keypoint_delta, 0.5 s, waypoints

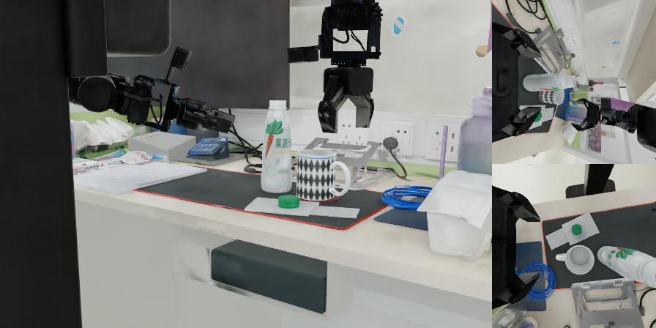R 184 124 986, 0 100 0, 69 0 73, 100. L -21 124 1144, 96 26 -5, -5 0 -100, 100. Camera 267, 0 18 98, 100 0 0

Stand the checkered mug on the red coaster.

done
